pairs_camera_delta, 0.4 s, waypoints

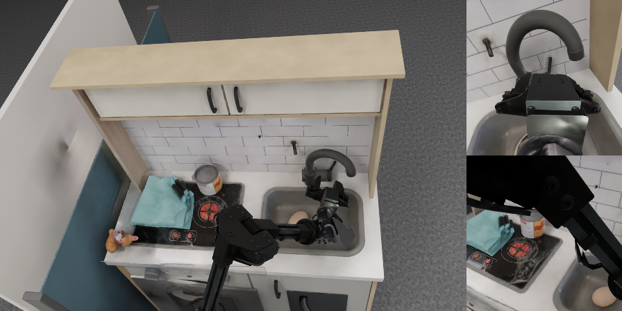R 218 70 985, 22 -57 79, 96 26 -8, 36. Camera 984, -17 -60 -78

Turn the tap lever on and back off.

position x=+6 y=-6 z=+4 rotation rx=+8.8 ry=+1.9 rz=-1.7 grip=-6
